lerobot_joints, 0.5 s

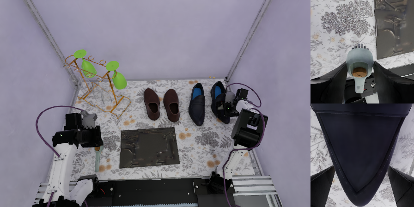R joints -25 119 81 -29 -14 -25, 416 -464 31, 46 6 -89, 7 -100 -3, 90. L joints 7 59 54 -62 17 5, 199 284 158, 43 -22 -88, -8 -97 21, 43. Camera -123 -7 973, 56 -1 -83, -2 -100 0
{"right_j1.pos": -24.5, "right_j2.pos": 118.8, "right_j3.pos": 81.0, "right_j4.pos": -29.0, "right_j5.pos": -14.5, "right_j6.pos": -24.9, "right_grip.pos": 99, "left_j1.pos": 6.8, "left_j2.pos": 58.7, "left_j3.pos": 54.3, "left_j4.pos": -61.6, "left_j5.pos": 16.8, "left_j6.pos": 5.5, "left_grip.pos": 47}

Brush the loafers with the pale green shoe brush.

{"right_j1.pos": -24.5, "right_j2.pos": 118.9, "right_j3.pos": 81.0, "right_j4.pos": -28.8, "right_j5.pos": -14.1, "right_j6.pos": -24.9, "right_grip.pos": 41, "left_j1.pos": 6.8, "left_j2.pos": 58.7, "left_j3.pos": 54.3, "left_j4.pos": -61.6, "left_j5.pos": 16.8, "left_j6.pos": 5.5, "left_grip.pos": 0}
